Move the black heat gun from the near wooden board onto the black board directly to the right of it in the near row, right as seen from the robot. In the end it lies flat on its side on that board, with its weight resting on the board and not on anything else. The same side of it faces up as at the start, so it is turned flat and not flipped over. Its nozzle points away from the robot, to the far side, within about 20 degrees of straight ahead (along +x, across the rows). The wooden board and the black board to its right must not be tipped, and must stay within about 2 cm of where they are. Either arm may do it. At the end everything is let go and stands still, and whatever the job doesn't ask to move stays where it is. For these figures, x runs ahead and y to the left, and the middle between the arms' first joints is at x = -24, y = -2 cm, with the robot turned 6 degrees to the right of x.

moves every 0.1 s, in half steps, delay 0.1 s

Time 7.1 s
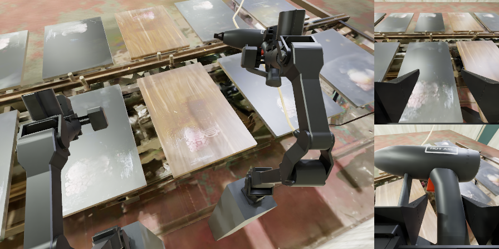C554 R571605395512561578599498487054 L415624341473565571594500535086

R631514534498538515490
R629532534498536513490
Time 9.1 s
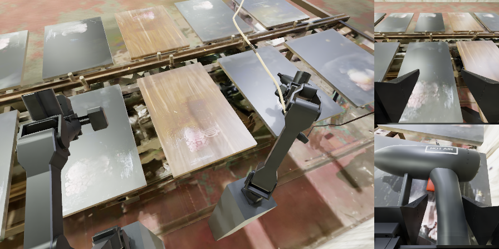C554 R638688418553572544564501423054 L415624341473565571594500535086

R501518499
R501508499
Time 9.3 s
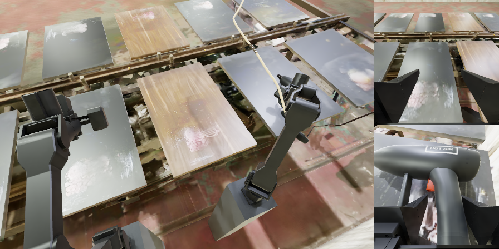C554 R638689418553572545564501423054 L415624341473565571594500535086

R501506499
R500504497
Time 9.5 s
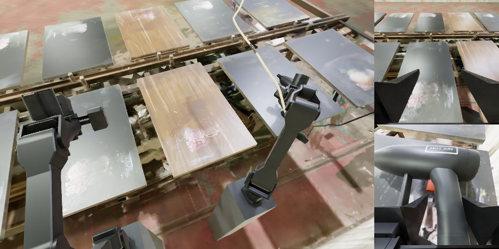C554 R638690418554571545564501423054 L415624341473565571594500535086

R502502496
R500504497
R500504497
R500504497
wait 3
R500502497500500500519
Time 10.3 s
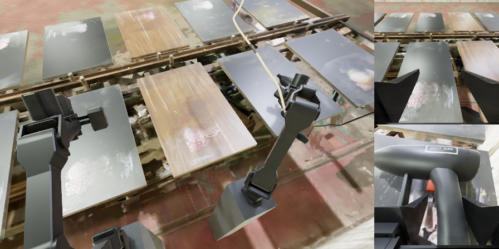C554 R638690418554571545564501423054 L415624341473565571594500535086

R501500499500500500519
R501500499499502501518
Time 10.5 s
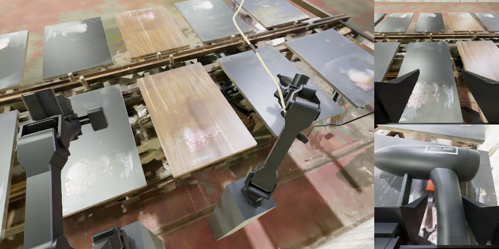C554 R638690418554571545563501423064 L415624341473565571594500535086

R499498501
R497490500
